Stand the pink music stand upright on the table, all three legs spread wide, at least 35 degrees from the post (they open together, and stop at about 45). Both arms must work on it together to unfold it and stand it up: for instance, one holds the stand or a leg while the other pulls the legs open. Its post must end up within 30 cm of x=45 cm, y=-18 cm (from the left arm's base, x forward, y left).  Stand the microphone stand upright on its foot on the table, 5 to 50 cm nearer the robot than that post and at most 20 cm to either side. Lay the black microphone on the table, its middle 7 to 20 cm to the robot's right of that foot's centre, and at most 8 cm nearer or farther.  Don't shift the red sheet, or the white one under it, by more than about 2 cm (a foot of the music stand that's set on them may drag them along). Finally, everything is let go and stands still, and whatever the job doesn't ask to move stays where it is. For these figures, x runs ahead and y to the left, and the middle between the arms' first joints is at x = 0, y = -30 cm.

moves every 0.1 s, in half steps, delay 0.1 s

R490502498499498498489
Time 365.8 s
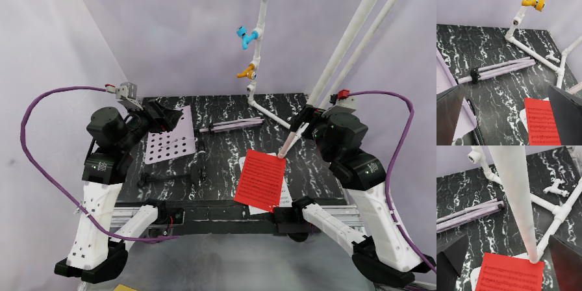C559 R573620349508525597598517488087 L458609349541511591585459467087

R482502495499496498489
R457508490499492494492
R437510486498488492500
R425518488496486488500
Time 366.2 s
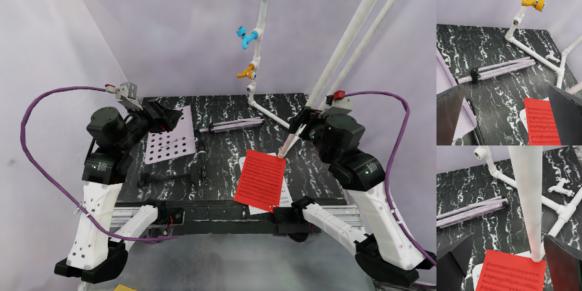C559 R566621347500525597599515496076 L458609349541511591585459467087

R427524492496488487500
R445522496497494486500
R447528506498490483500
R447532515498484483500
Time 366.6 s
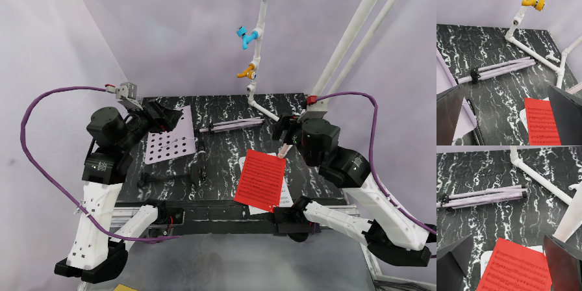C559 R554625346492529595599508506076 L458609349541511591585459467087

R461522515501486488500
R455524527502476486500
R449528537501466484500
R458522532502470486500
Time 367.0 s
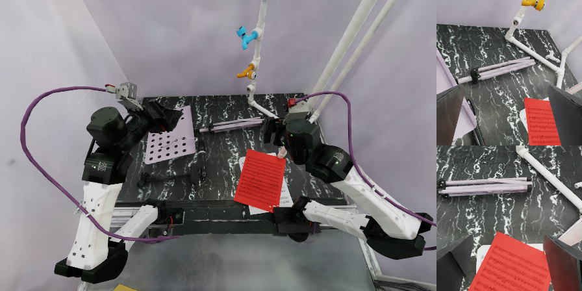C559 R547633349486535593599499516076 L458609349541511591585459467087

R456524542501466484500
R451526545503460483500
R459518538503464487500
R454528543504462485500
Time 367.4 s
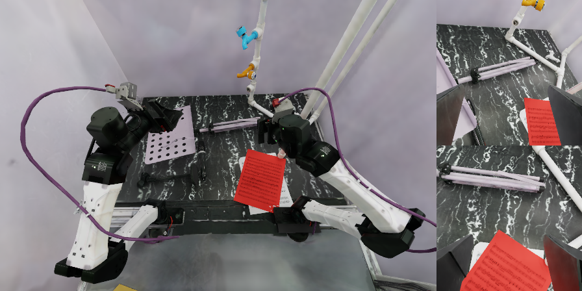C559 R543639354477539589596492528076 L458609349541511591585459467087

R448528544503456483500
R456516537505464488500
R454526543504460485500
R451528545504456485500
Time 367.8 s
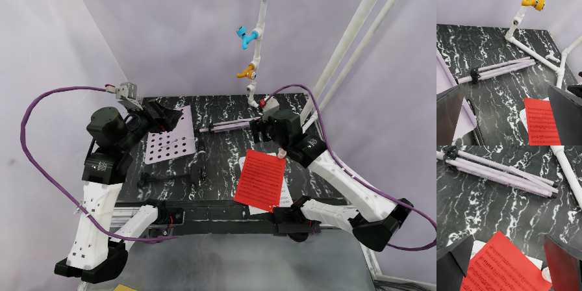C559 R537648360466546582588485545076 L458609349541511591585459467087

R459516538505464488500
R455524545504462485500
R449520545506458486500
R458502541511464490500
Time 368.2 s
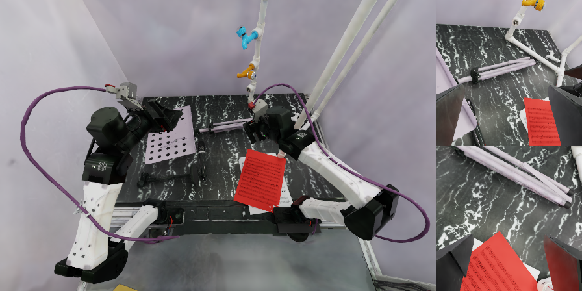C559 R533656365459553574579481558076 L458609349541511591585459467087

R455502549510462488500
R449494554512458488500
R454480552514464493500
R453496554511462490500
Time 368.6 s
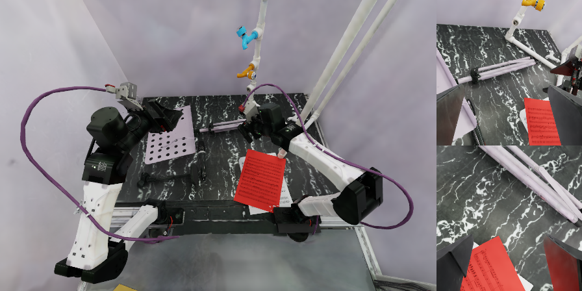C559 R528665372451561563565477573076 L458609349541511591585459467087

R454506552509458487500
R459492547509464491500
R457508548507462487500
R459518543504458485500
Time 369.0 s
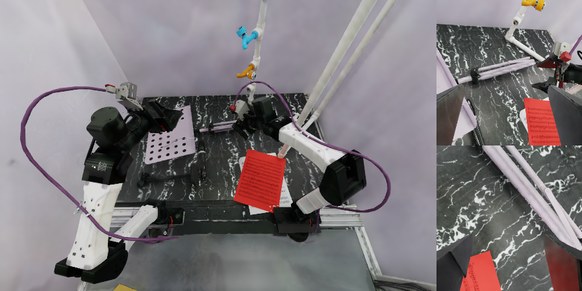C559 R523670377447564555552474581076 L458609349541511591585459467087

R463506538505464488500
R461518542502462486500
R462524541500458482500
R467510537503464487500
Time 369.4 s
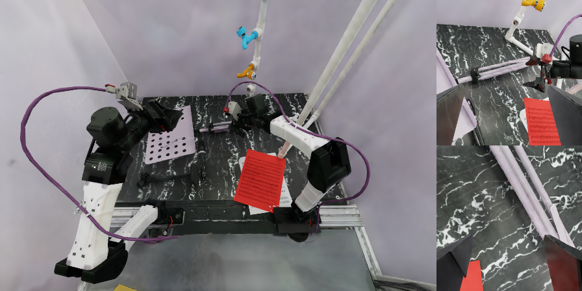C559 R517676384444570544534472590076 L458609349541511591585459467087

R466522539499462485500
R468530534496460482500
R468514534500464487500
R470522529497464486500
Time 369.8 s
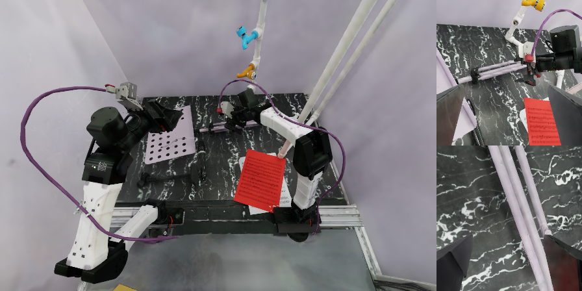C559 R512682392444576534517471594076 L458609349541511591585459467087

R477524516496466487500
R473514522496468488500
R477512516498472492500
R482512504496476491500
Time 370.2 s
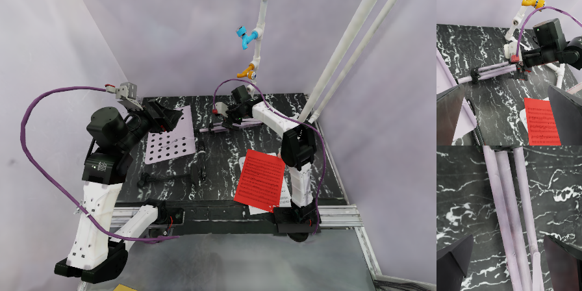C559 R509688397446580525503472596076 L458609349541511591585459467087

R485506501496478493500
R482500504497480495500
R485500505498482496500
R485502501496484497500
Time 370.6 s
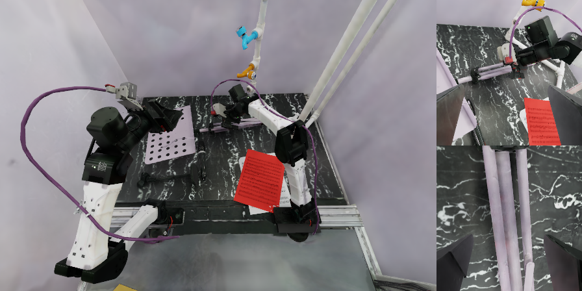C559 R509690398448583521496473596076 L458609349541511591585459467087

R487498497497486499500
R486498498497486499500
R484496499497486499500
R482494500498488501500
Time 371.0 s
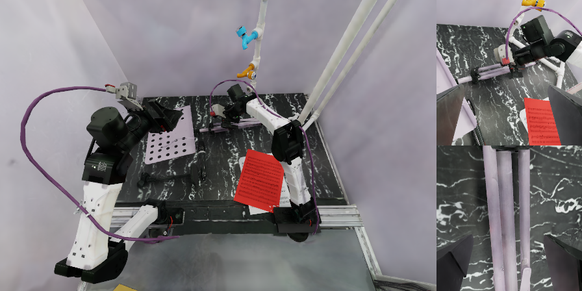C559 R508692400449584518491474596076 L458609349541511591585459467087

R486494494496490502500
R488492490496492502500
R487486491497492504500
R486484494500494504500
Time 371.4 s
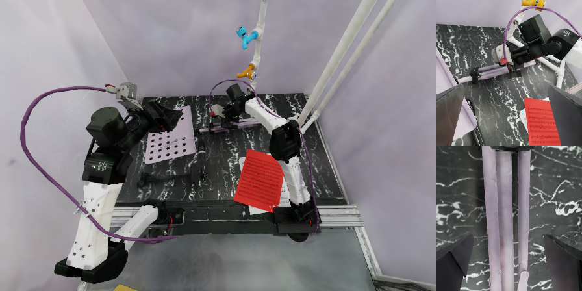C559 R508693400450585516489475596076 L458609349541511591585459467087

R487486493500494504500
R489490492499494503500
R490490494
R491492496
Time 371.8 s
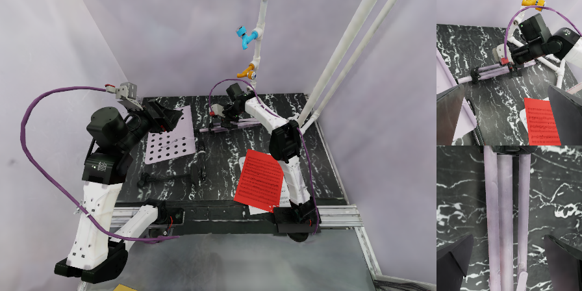C559 R507692400449585515487475596076 L458609349541511591585459467087

R494500496
R496506496
R499506498
R500506500
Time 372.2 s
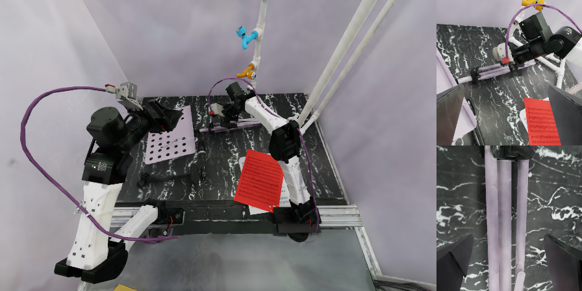C559 R506691399448584515486475596076 L458609349541511591585459467087

R503504501
hold
hold
hold
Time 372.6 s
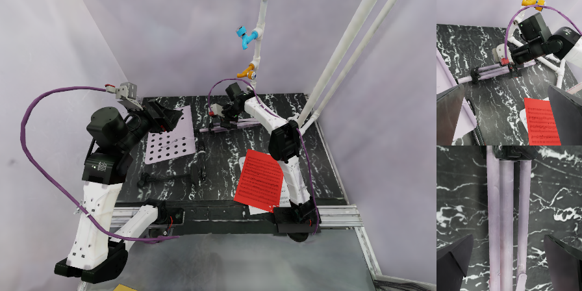C559 R506692399448584514486476596076 L458609349541511591585459467087

R497506504
R496514504
R487532509
R479548512
R472560516
R469566518
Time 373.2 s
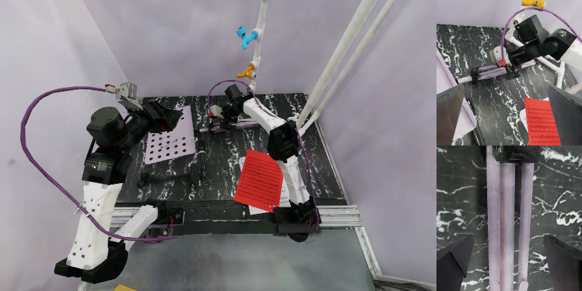C559 R504697400449585513485476596076 L458609349541511591585459467087

R475554517
R481538516
R489518514505504502500
R494504514505504502500
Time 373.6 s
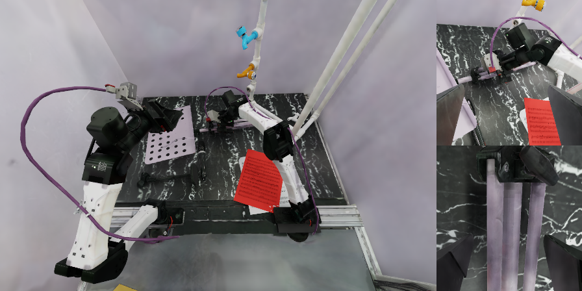C559 R501704401448585512483477596076 L458609349541511591585459467087

R496502511504506503460
R499504507503506501460
R498506505503506501460
R500506500500504500460
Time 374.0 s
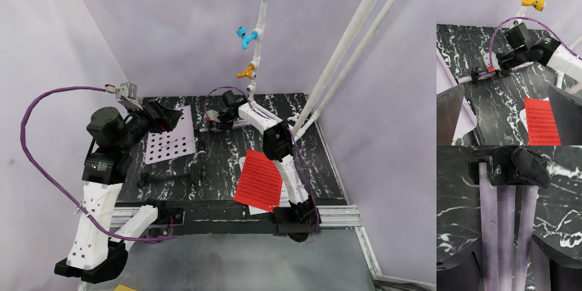C559 R500704402448584514484474595045 L458609349541511591585459467087

R500508500500504500460
R500508500500504500460
R499506498500506500490
R498506496500508500490
R497508490500514500490
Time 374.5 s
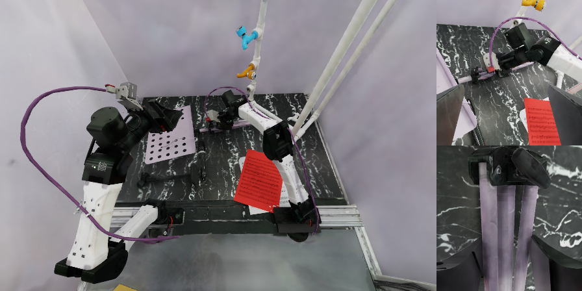C559 R500704402448584514484474595044 L458609349541511591585459467087

R495506485498520501490
R491506478497526499490
R489506470495532498490
R488504466495534498490
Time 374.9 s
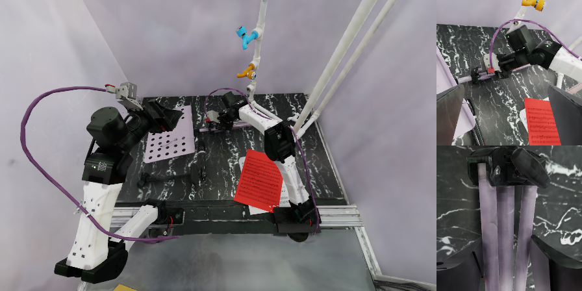C559 R500704402448583518488472595044 L458609349541511591585459467087

R485504461493536499490
R482504460491536500490
R481504458490534503490
R482502460488528504490
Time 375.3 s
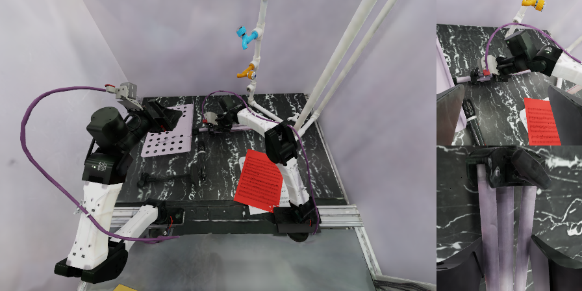C559 R500704399453584527501469595044 L458609349541511591585459467087

R482502460489526505490
R480502459489524505490
R480502461489522505490
R481502462487520506490
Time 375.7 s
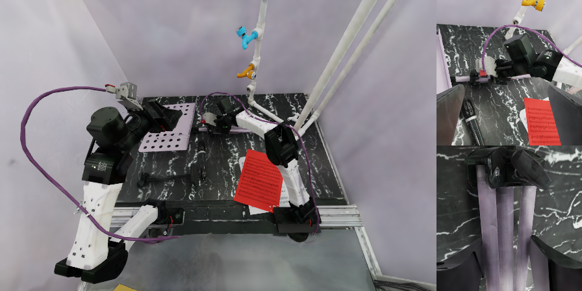C559 R499704397456584532508469595043 L458609349541511591585459467087

R481502462487516506490
R482502464487512506490
R483502466487510506490
R484502468487508506528
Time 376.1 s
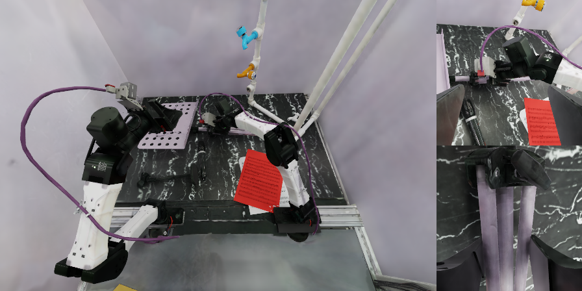C559 R499704397458584534513469594043 L458609349541511591585459467087

R484504468488506508528
R484502468488506508526
R490496480494504505500
R496488488496502504500
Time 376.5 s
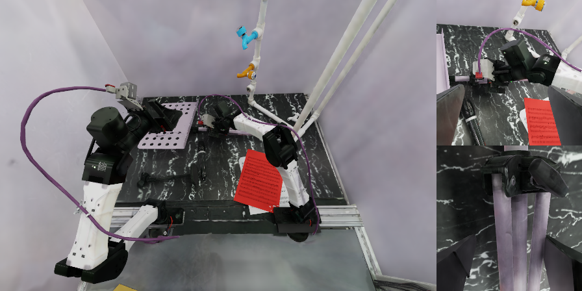C559 R497706394457584532516472595070 L458609349541511591585459467087

R499490489
R499490489
R499490489
R499490494
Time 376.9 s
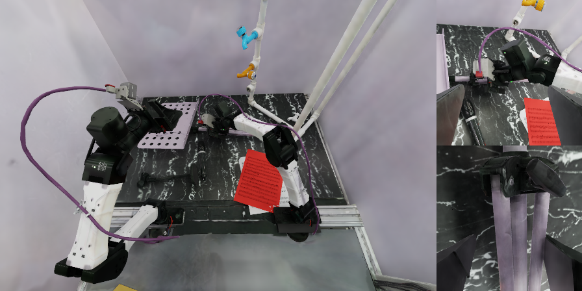C559 R497706393456584531518474595070 L458609349541511591585459467087

R500492496
R499492498
R499494503
R498494505
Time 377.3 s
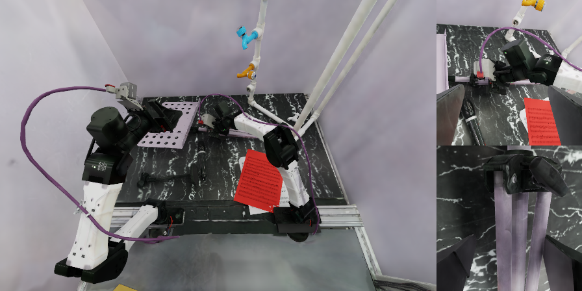C559 R497706392456585530518476595070 L458609349541511591585459467087

R498494505
R499494507
R499494507
R499496507
R498496505
R498496505
R499484503
R497474499502502499500
R496452491500508500500
R496432482498514501500
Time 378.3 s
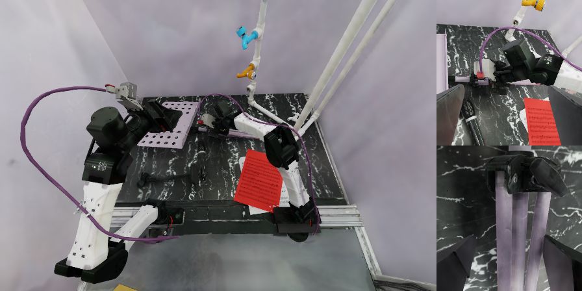C559 R497705391456585530517476595070 L458609349541511591585459467087

R493422472495524503488
R492420466490534503488
R498444470486546503491
R506472472483556502500
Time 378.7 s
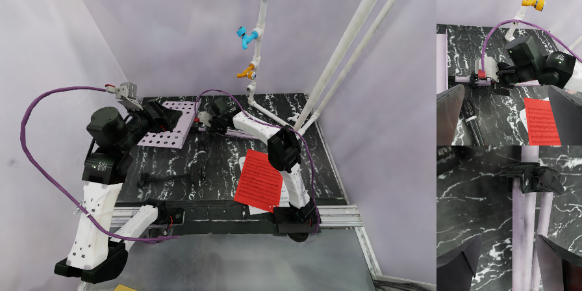C559 R492692384455585529523480595059 L458609349541511591585459467087

R512496470479562499500
R512504470479566497500
R509500469479566499500
R505494470482568500500
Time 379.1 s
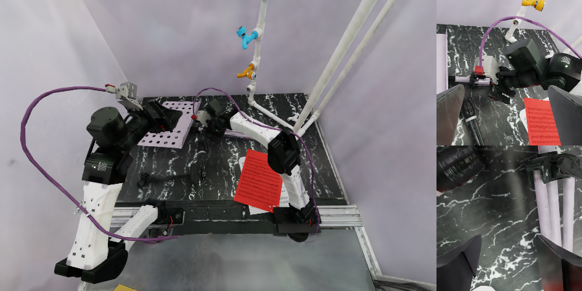C559 R491692376462588528541489590058 L458609349541511591585459467087

R505492473483568502500
R504490476485568501500
R499492476486568503500
R496494475485568501500
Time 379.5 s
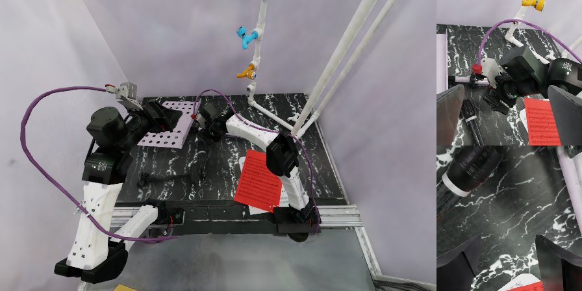C559 R489692368469591527562498578058 L458609349541511591585459467087

R491502473485568501500
R486506471484568499500
R481520471484568499500
R480534470480568496500
